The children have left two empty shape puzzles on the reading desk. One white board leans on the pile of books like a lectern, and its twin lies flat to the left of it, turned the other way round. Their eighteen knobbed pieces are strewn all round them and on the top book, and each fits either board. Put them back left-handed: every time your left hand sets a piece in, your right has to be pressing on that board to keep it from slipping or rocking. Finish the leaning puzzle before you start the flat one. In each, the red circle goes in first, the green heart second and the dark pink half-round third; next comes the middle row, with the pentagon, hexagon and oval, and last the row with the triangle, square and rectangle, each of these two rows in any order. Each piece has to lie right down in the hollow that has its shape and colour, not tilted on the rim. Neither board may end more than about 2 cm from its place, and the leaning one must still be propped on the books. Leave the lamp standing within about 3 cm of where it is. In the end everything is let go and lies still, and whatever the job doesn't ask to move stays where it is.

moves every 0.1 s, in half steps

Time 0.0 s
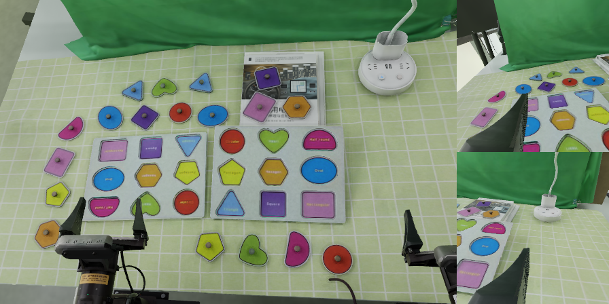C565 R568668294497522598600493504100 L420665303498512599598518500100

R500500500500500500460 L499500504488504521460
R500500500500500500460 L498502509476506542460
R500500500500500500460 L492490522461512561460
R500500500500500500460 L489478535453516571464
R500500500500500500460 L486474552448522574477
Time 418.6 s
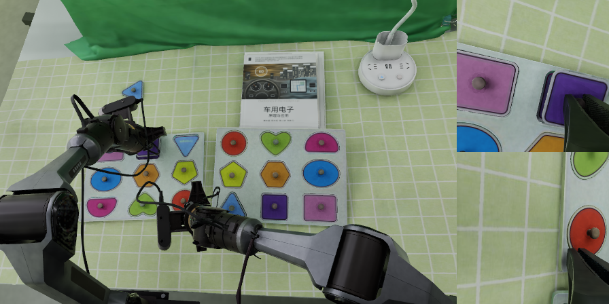C565 R451707308468588536497461592004 L421703351503595532597490522012

R511520496496502493500 L499492504
R511520496497502495500 L498496502
R511518496497502495500
R511520496496500493500
R511520494496500493500 L500510500
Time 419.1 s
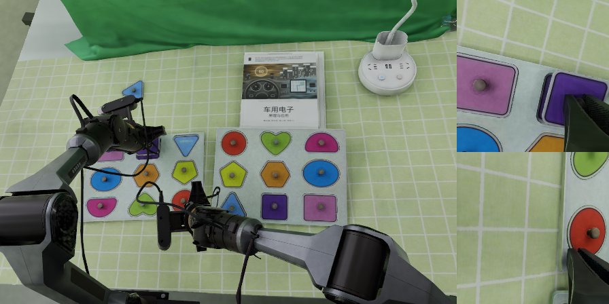C565 R451707308468588536497461592004 L421703352503594533597490521012

R511520494496500493500 L500518498500498500500
R511518496497502495500 L501524496
R511518496497502495500 L503528493496496499500
R511518496497502495500 L503524493
R511520494496500493500 L503518495
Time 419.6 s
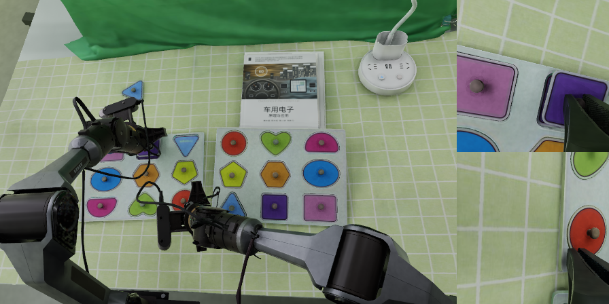C565 R451707308468588536497461592004 L421704352503594534597489522012

R511520494496500493500 L501514496
R511520496496500493500 L501512496
R511518496497502495500 L499510496
R511518496497502495500 L499508494
R511518496497502495500 L494506493
R511520496496500493500 L492506491
R511520494496500493500 L491506487
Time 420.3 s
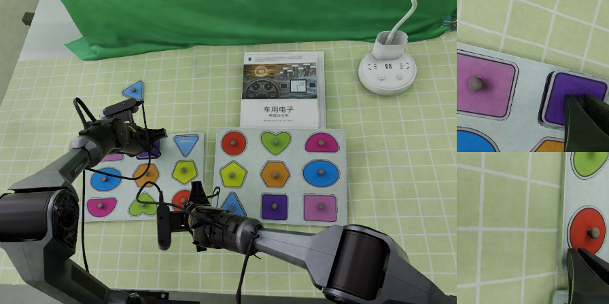C565 R451707308468588536497461592004 L421705351502594533597490522012

R511518494496500493500 L489504488
R511518496497502495500 L492502491
R511518496497502495500 L495500495
R511518496497502495500 L497500496
R511520496496500493500 L497500496
R511520496496500493500 L497500496
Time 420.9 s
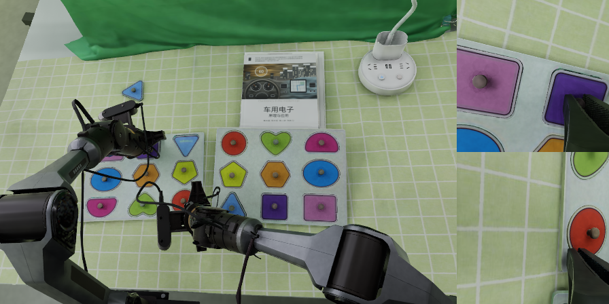C565 R451707308468588536497461592004 L420706350502594533597490522012

R511518494496500493500
R511518496497502495500
R511518496497502495500
R511518496497502495500
R511520494496500493500
R511520494496500493500 L500500498500500500520
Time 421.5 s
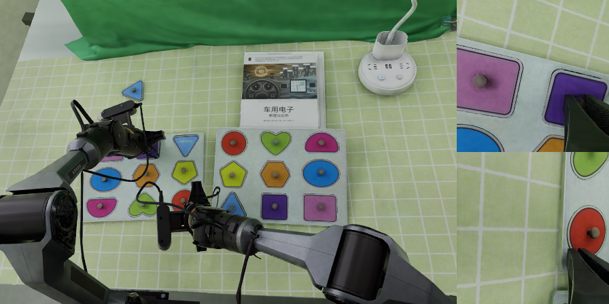C565 R451707308468588536497461592004 L419706350503594533597489522016

R511520494496500493500 L500500498500500500520
R511520496497502495500 L500500498500500500513
R511518496497502495500
R511520496496502493500
R511520496496502493500
R511518496496502493500
R511518496497500495500 L502488502
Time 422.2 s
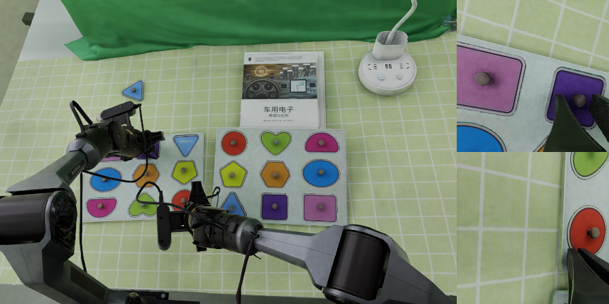C565 R451707308468588536497461592004 L419706349502594533597490523031

R509518496497500495500 L502476502
R509518496497500495500 L494466509491504504500
R511520496496502493500 L486462519481508506500
R511520496497502495500 L472466571484510509500
R511518496497502495500 L460482614488510513500
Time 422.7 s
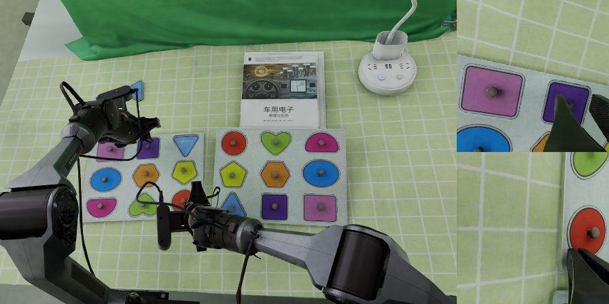C565 R451707308468588536497461592004 L417699357501596527598493520031

R511518494497500495500 L451496643495508513500
R511520494496500493500 L449502649498506513500
R511520494496500493500 L453506650509504513500
R511518496497500495500 L455508650517502511500
R511520496497502495500 L464522615516500509500
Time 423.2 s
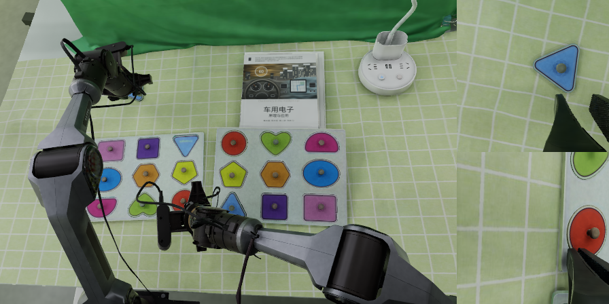C565 R451707308468588536497461592004 L408699388496594533599499517031

R511520496497502495500 L473532579511498506500
R511518496496502493500 L483528538505498505500
R511520494496500493500 L489516518
R511520494496500493500 L494504509
R511518496497500495500 L494498509
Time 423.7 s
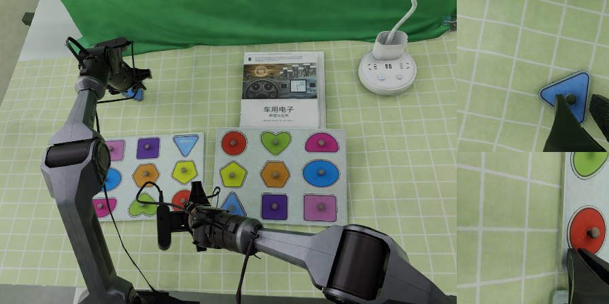C565 R451707308468588536497461592004 L406703394494594535599500517031

R511518496497502495500 L494498509
R511520496497502495500 L496500509
R511518496497502495500 L497502505
R511518494496500493500
R511520494496500493500
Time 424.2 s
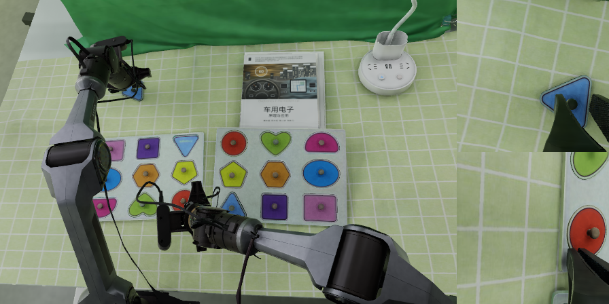C565 R451707308468588536497461592004 L405703395493593536599501517031

R511520496496502493500
R511518496497502495500 L501518494498500498495
R511518496497502495500 L502534487498500500495
R511518496497500495500 L502540487496500501493
R511520496496502493500 L502534489498500500493
R511520494496500493500 L501516494498500500493
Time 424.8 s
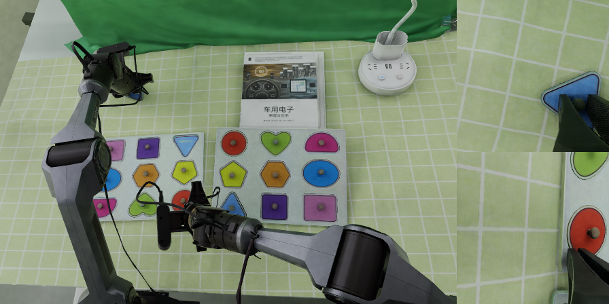C565 R451707308468588536497461592004 L405707395492593536598501517022

R511520494496500493500 L501510496498500498493
R511518496497500495500 L500510492496500499493
R511518496497502495500 L500510492496502499493
R511520496497502495500 L500510492496502499493
R511520496496502493500 L502510491496502499495
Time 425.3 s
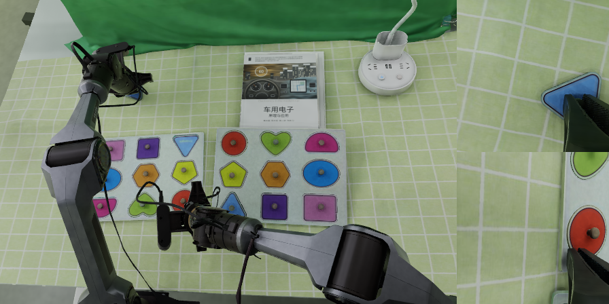C565 R451707308468588536497461592004 L405707395492593536598501518012

R511520494496502493500 L502508491496502501495
R511520494496500493500 L503508493498502500495
R511518496497500495500 L501496496498500500495
R511518496497502495500 L500482500500500500506
R511520496497502495500 L512466489498508502500
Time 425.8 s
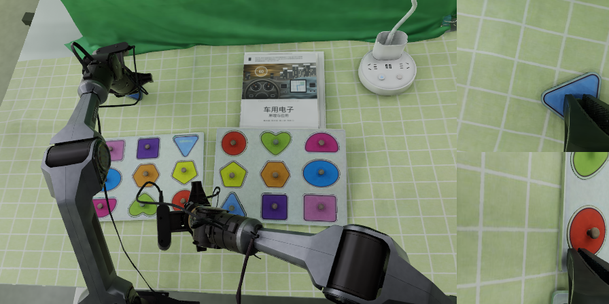C565 R451707308468588536497461592004 L405707395492593536598501517012

R511520494496500493500 L523452483499516504500
R511520496496502493500 L552448455497526507500
R511520496496502493500 L580448433499536506500
R511518496497502495500 L604458411499542506500
R511518496497500495500 L611466406502546508500
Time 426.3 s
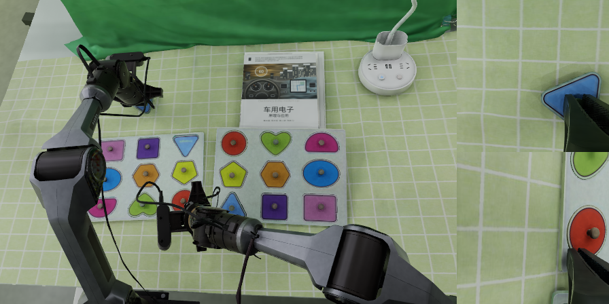C565 R451707308468588536497461592004 L417702379496595530600505497012

R511518496497500495500 L613472402501546506500
R511520494496502493500 L611476402503548505500
R511520494496502493500 L604482408507544505500
R511520496496500493500 L599486415509542502500
R511518496497502495500 L574498434507530503500
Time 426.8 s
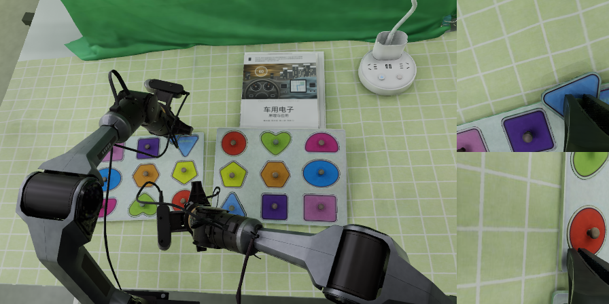C565 R451707308468588536497461592004 L438702357502596527594507467012

R511518496497502495500 L553508448504522501500
R511518496497502495500 L530502476504512501500
R511520496496502493500 L516492497506506499500
R511520496496502493500 L510484508508504498500
R511520496497502495500 L509482513508502498500
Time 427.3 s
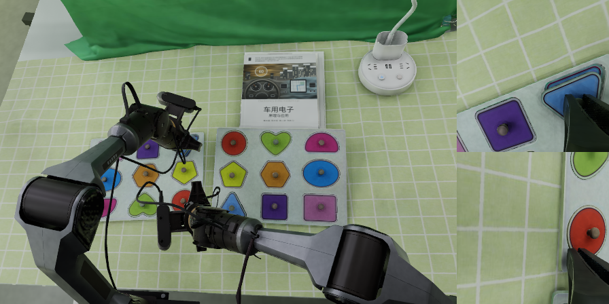C565 R451707308468588536497461592004 L442705351503597525592507461012

R511518496497500495500 L506482511508502498500
R511518496497502495500 L506482511508502498500
R511520496496502493500 L506484511508502498500
R511520494496502493500 L506490507
R511518496497502495500 L505496503
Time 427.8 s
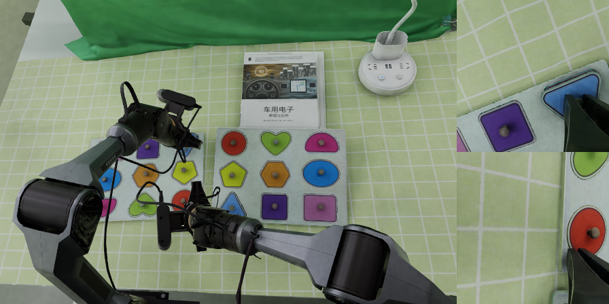C565 R451707308468588536497461592004 L443703352504596528592508461012

R511518496497500495500 L502498502
R511518496497502495500
R511520496496502493500
R511520494496500493500
R511520496497502495500 L497510496
R511518496497502495500 L497520495
R511518496496502493500 L494524491
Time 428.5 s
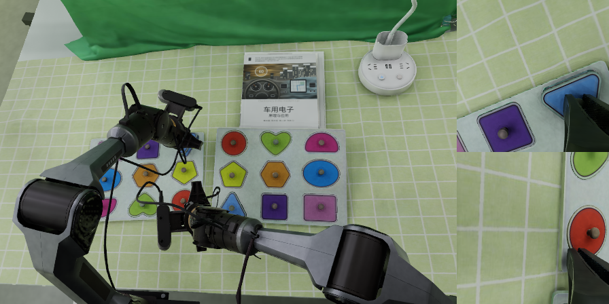C565 R451707308468588536497461592004 L443703352505595529591508460012

R511520496496502493500 L494526491
R511520496497502495500 L494520493
R509518496497500495500 L495514497
R511518496497502495500 L495512497
R511520496496502493500 L495512497
R511520496496500493500 L496510499
R511520496496502493500 L498508500
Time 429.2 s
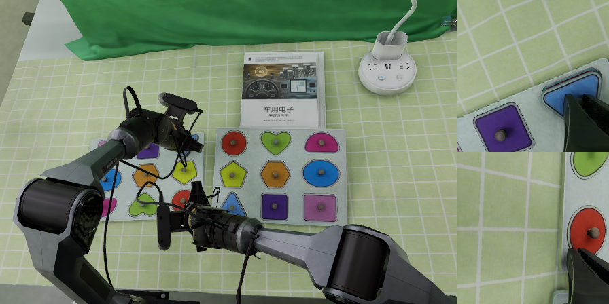C565 R451707308468588536497461592004 L443705352505595530591508460012

R511518496497500495500 L503508504
R511518496497502495500 L505506505
R511520494497500495500 L507504507
R511520494496500493500 L511504506
R511520494496502493500 L509504502
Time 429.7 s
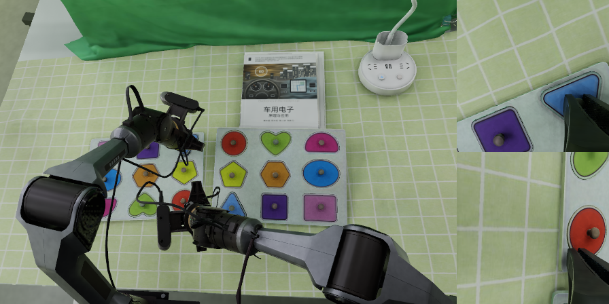C565 R451707308468588536497461592004 L444705353505595530591508459012

R511520496496502493500 L504504501
R511518496497502495500 L502504502
R511518496497500495500 L504502501
R511518496497500495500 L504502501
R511520496496502493500 L504502501
R511520494496502493500 L502502502
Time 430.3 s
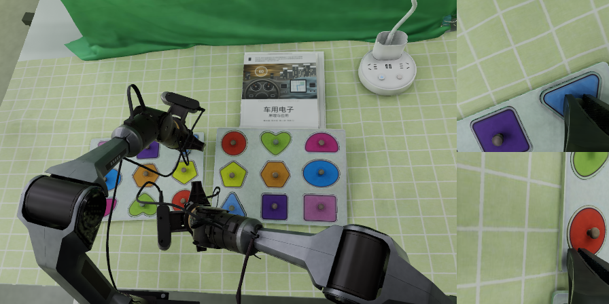C565 R451707308468588536497461592004 L444706352504596529591508460012

R511518494497502495500
R511518496497500495500
R511518496497502495500
R511520496496502493500
R511520496496502493500
R511518496497502495500
R511518496497500495500
R511518496497502495500 L502502502500500500538
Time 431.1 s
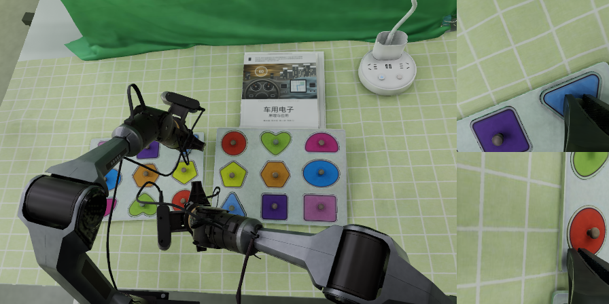C565 R451707308468588536497461592004 L444706353504596529591508460018

R511520496496502493500 L502502502500500500538
R511520494496500493500 L500500500500500500526
R511518496497502495500 L495498497500500500508
R511518496497500495500 L495498497
R511520496496502493500 L495498497
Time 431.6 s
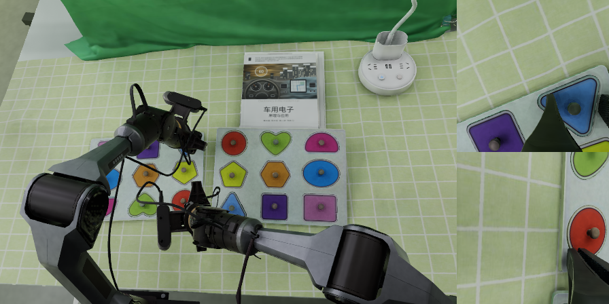C565 R451707308468588536497461592004 L445706353504596529591508460049

R511520496496502493500 L495498497
R511520496496500493500 L495498497
R511518496497500495500 L495486497
R509518496497500495500 L495474497
R511520496497502495500 L497450496
R511520496497502495500 L498430498
R511518496497502495500 L498444500
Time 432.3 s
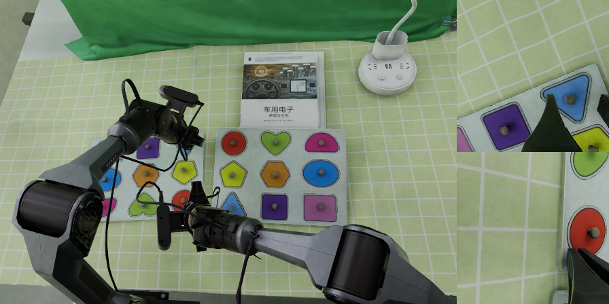C565 R451707308468588536497461592004 L444699353504595530591509460049

R511520494496500493500 L500468498
R504504497496500493500 L501492496
R496486503496500493500 L502498498
R495472503 L502496498
R495458503 L504496497
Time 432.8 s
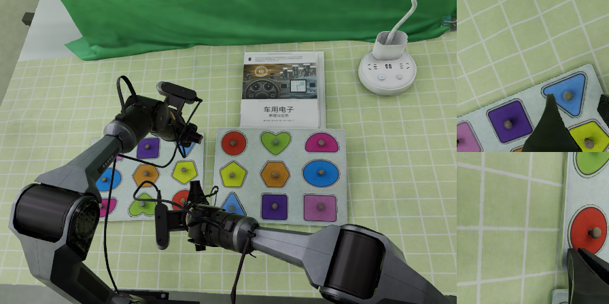C565 R451707308472590534495463593004 L444696353504596529591509460049

R496436503 L502496500
R493414504
R489420504504500507500
R487430505504500509500
R485444505504500511500
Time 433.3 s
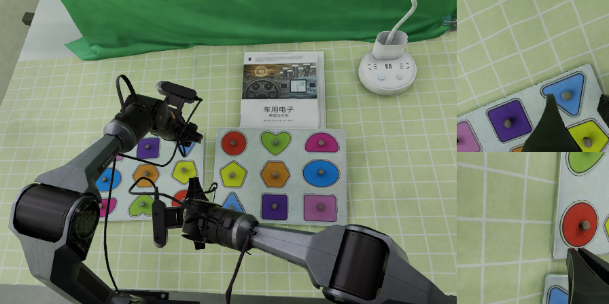C565 R452702308476591533495465593004 L444696353504596529591508460049

R485452505504500509500
R485452505504500509500
R485452507504500509500
R489460504502500510500
R493474504501500506500
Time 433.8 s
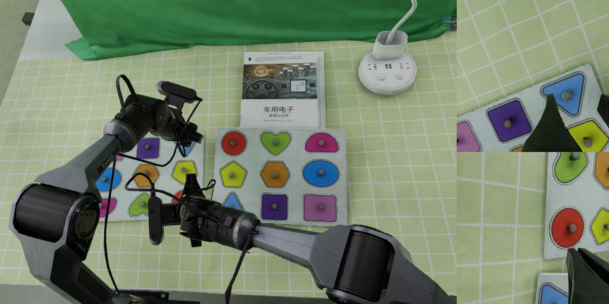C565 R451697308473590534496463593004 L444696353504596529591508460049

R496490501
hold
hold
hold
R509484496496504503540 L498482500504496497540
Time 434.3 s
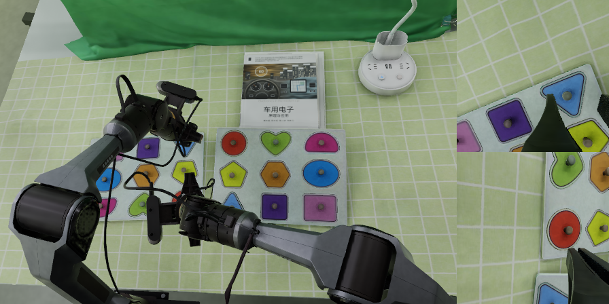C565 R450696308472590534496463593011 L444696353504596529591508460056

R517466494491510506540 L494464499505492495540
R552448494486520513540 L465446489514480489536
R587440499483530516540 L438436478520472486517
R621442502483538518540 L413446454516464489507
R633444504484542522532 L404460438511464492500
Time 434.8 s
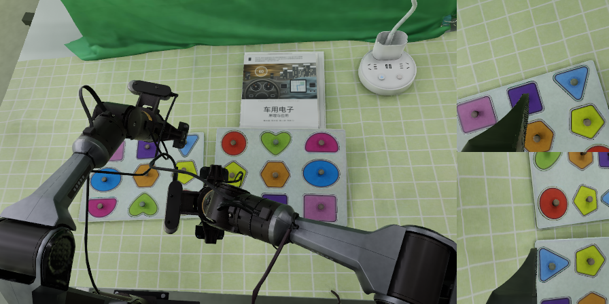C565 R465684307470590531514472595089 L435684348505592539596506474098

R639452500487538517516 L428464456507474494500
R638458498490534510505 L453462479507482496500
R598458500495524507500 L478476494505490497500
R560456506499516506500 L491492496
R529474504499508504500 L496500499
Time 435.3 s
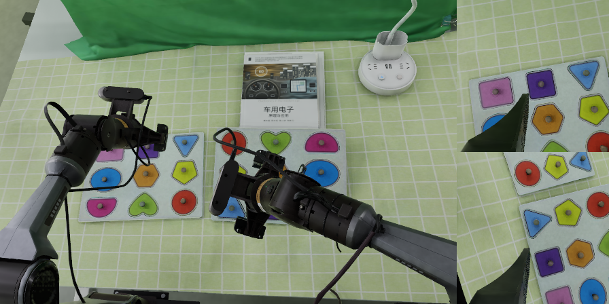C565 R486673307468589533532477592099 L427678344503590544598505483098

R517494503 L498504498
R510506500 L498504498
R508510500 L498504498
R508510500 L498504498
R506508501 L498504498
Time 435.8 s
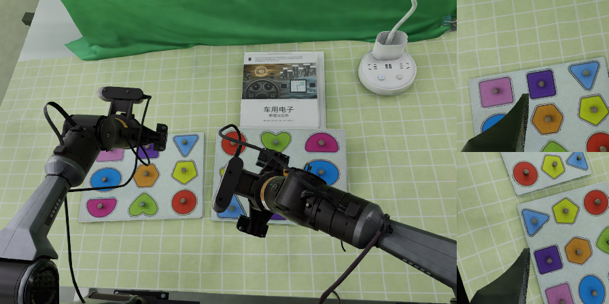C565 R487672307468589533534478591099 L427678344503590544599504484098

R504506501
R502502502
hold
hold
hold
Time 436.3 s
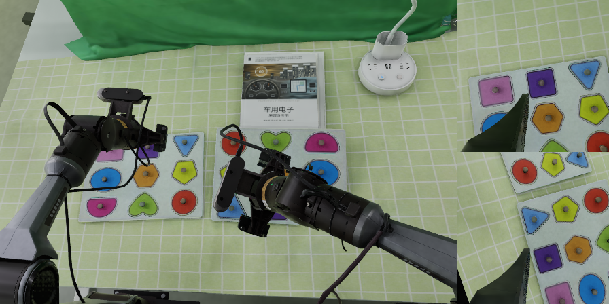C565 R487672307468589533534478591099 L427678344503590543599504484098

hold
hold
hold
hold
hold
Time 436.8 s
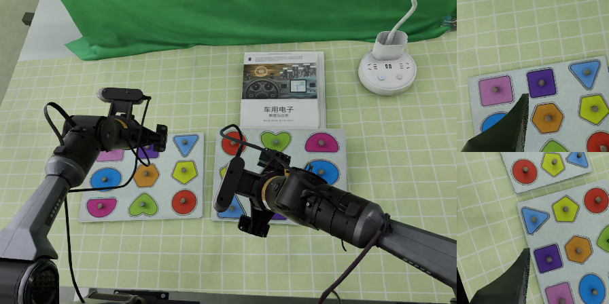C565 R487672307468589533534478591099 L427678344503590543599504484098

hold
hold
hold
hold
hold
